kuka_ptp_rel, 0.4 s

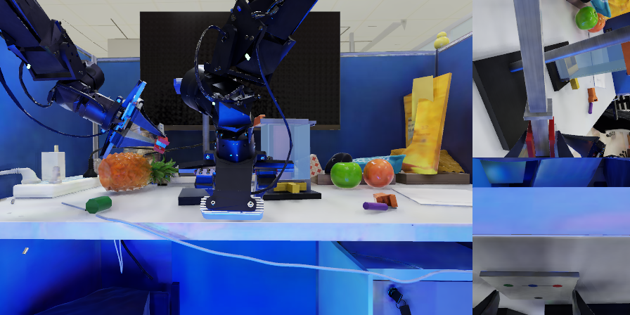R joints 43 124 88 -29 23 -140, 412 -15 14, 52 -3 -85, 5 100 0, 51. L joints -3 124 96 -22 53 -22, 517 144 127, 35 -82 -46, -19 -54 82, 17. Camera -38 -13 99, 100 0 -2, 0 -100 -1

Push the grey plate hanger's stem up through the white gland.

R: GRIP(40.2)
L: PTP_REL {A1 -1.21, A2 2.61, A3 -1.97, A4 10.41, A5 4.62, A6 9.19}
L: GRIP(1.8)
